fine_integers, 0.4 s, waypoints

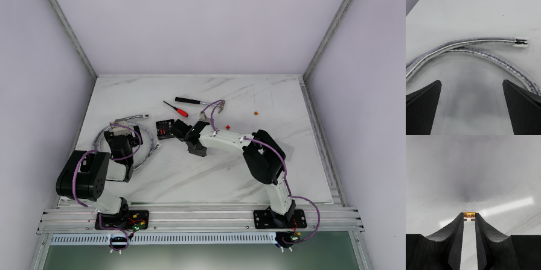R 278 7 39, 45 -14 -88, -31 -95 -1, 16. L 356 335 63, 94 26 -21, 25 -97 -6, 84. Camera -169 5 945, 50 -1 -86, -1 -100 1
27835,712,3875,29436,-4774,7345,1635,35625,33518,6343,-22814,-2440,-18329,8420

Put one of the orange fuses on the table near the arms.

27389,752,2178,29474,-4087,7124,0,35632,33518,6356,-22810,-2440,-18335,8420
